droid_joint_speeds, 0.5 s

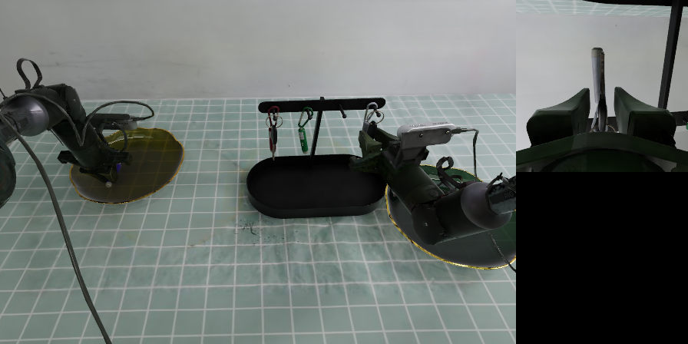R joints 12 117 -46 -1 -62 2, 494 -194 129, 98 21 -6, -21 98 1, 25. L joints 7 132 -105 -4 58 13, 494 357 22, 18 -1 -98, 6 100 0, 13. Camera 8 23 527, 70 1 -71, 0 -100 -1

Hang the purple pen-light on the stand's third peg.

[0.00, -0.12, 0.17, 0.00, 0.00, -0.01, 0.74, -0.13, -0.48, 0.63, -0.13, -0.43, 0.02, 1.00]
